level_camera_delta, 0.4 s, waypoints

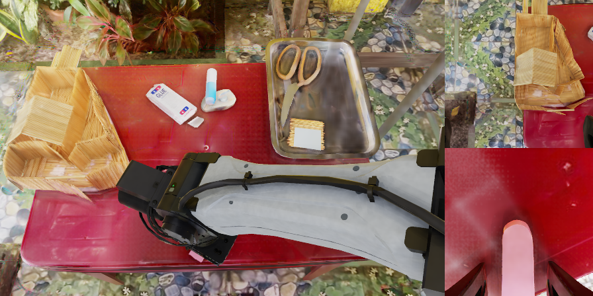R -31 555 102, -1 100 -1, 87 0 -49, 46. L -364 250 223, -2 88 47, 100 1 3, 98. Camera 568, 0 89 45, 100 0 0

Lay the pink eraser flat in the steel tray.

R501500502500501500470 L500500500
